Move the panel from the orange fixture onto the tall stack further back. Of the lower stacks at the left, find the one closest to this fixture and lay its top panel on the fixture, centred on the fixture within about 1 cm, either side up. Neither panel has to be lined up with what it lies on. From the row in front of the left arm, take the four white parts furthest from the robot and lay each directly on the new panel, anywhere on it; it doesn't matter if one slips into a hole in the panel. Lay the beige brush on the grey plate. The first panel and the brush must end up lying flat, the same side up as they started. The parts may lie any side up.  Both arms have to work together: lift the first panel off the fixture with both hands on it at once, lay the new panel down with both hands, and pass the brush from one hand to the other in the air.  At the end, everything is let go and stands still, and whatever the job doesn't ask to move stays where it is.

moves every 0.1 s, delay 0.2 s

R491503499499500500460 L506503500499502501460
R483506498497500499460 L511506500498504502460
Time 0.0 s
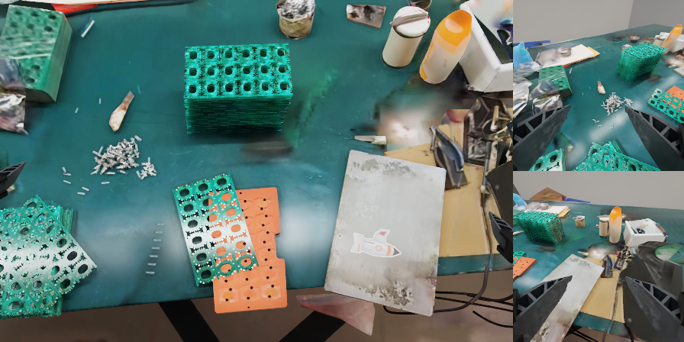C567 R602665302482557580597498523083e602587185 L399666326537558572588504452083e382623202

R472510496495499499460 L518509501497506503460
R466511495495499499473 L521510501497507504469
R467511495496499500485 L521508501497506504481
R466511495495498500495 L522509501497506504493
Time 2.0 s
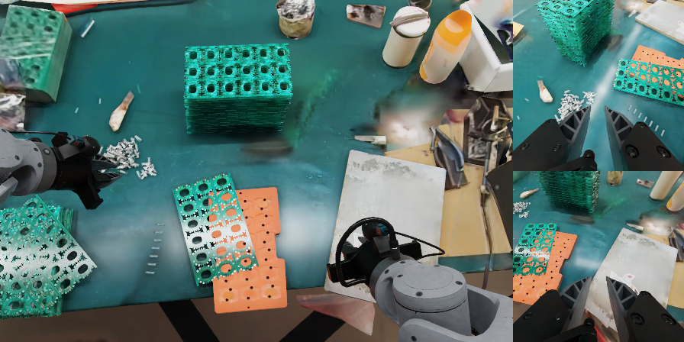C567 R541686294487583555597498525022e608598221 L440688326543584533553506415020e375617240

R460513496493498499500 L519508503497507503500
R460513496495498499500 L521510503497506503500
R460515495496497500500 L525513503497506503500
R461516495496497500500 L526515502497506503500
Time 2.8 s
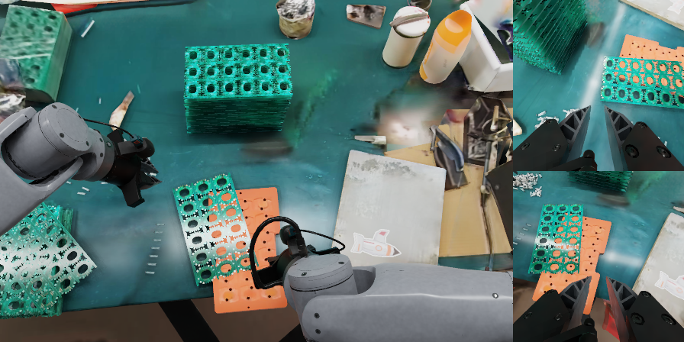C567 R512698290489591541596500528022e594613255 L456699327538591517535502407020e386629255

R484508497498499500500 L509506501499503501500
R490505498 L505503501
R493503499 L505502501499501501500
R493504499498500500500 L504503501e503497508
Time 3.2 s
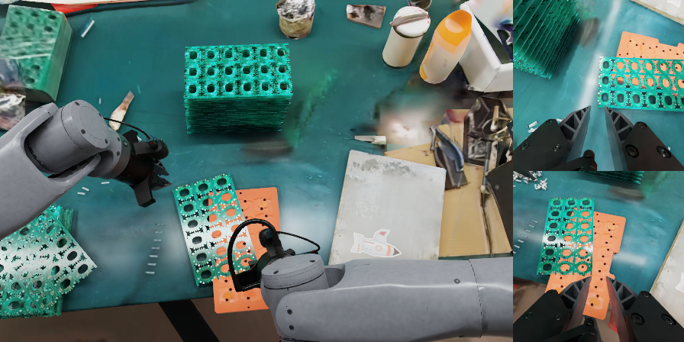C567 R506701290489592539596500529022e588617260 L459701327537592514532501405020e389631258

R493504499 L505503501499502500500e502497507
R493503500 L502503501
R494503498 L502502502500501501500
R494503498499500499500 L504502500
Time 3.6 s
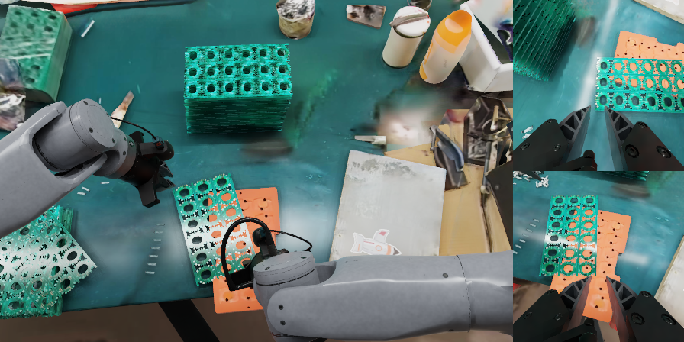C567 R504702289489592537596500529022e586618261 L460702328537592512531500405020e390630260

R495503499 L504502500500501501500
R495502500 L503501501
R498501499
hold
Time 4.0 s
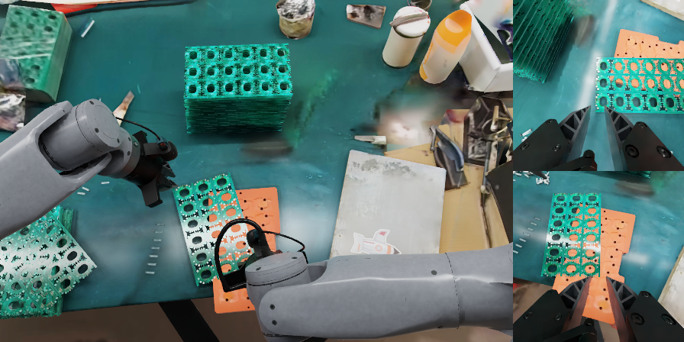C567 R502703289489592537596500529022e584620263 L462703328536593511529500404020e391631261

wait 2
R498507503 L503508501
R498513507 L506514502
R498511506 L506511500
R499510503 L505510499
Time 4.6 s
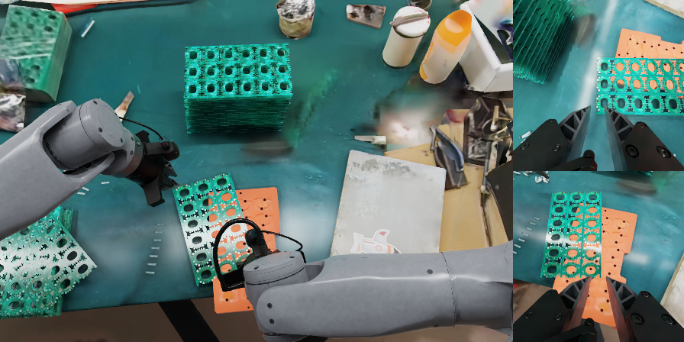C567 R502705290489592537596500528022e584620263 L462705328536593512529501404020e392632262

R498510502 L503511500
R499509501 L503510499
R499508501 L502508499
R499507501 L502507499
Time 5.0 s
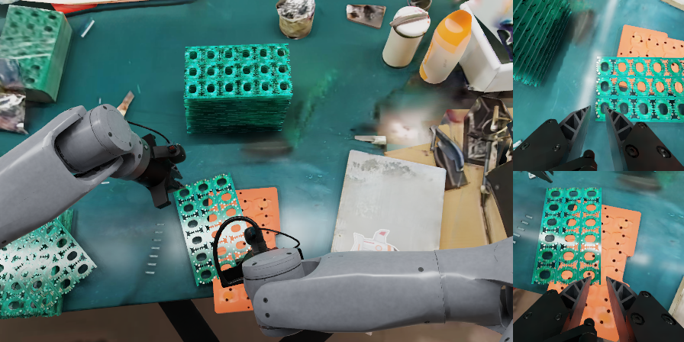C567 R501709292490593537596500528022e582622264 L464709329536593511529501404020e394634262

R499506500 L501508499
R499506500 L501507499
R499506500 L500507499
R500506499 L500507499
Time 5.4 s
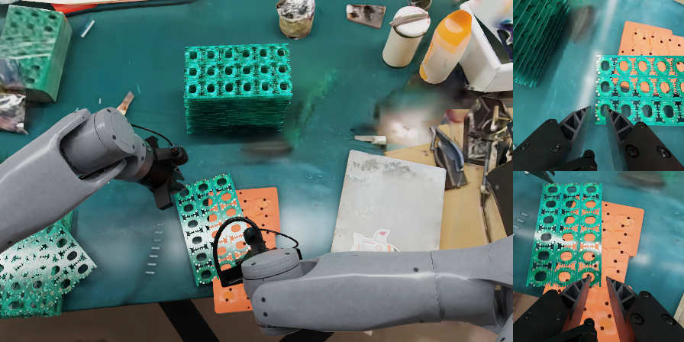C567 R501711292490593536596500528022e581623264 L464711329536593511529501404020e395635262

R500505499 L500506498
R500503499499500500478 L500503498499499500481
R500502500499500500478 L500502499499500500481
R499500499499499500488 L500501500500500500492
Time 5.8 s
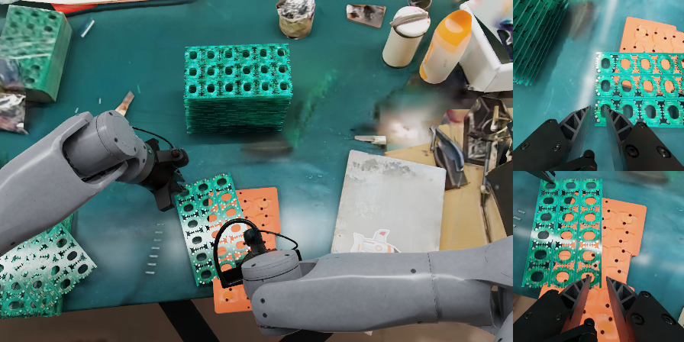C567 R501713292490593537596499528018e581623264 L464713329536593511530500404015e395635262

R500500499500499500488 L500501500500500500492
R500500499500500501488 L500501500500500500492
hold
hold
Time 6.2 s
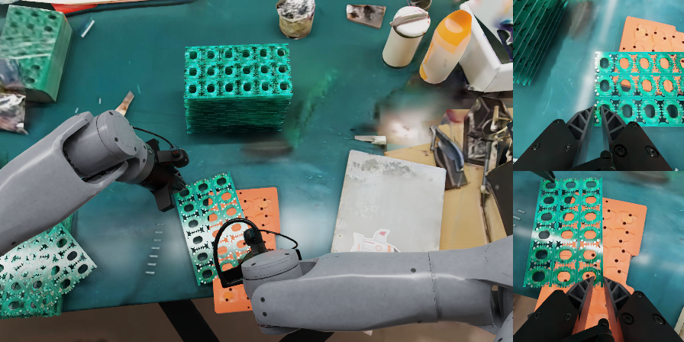C567 R501713292490593536596500529013e581623264 L465713329536593511530500404009e396635263

hold
hold
R500488500 L500489500
R501475501 L500477501
R502466509501498500490 L499466506501498500492
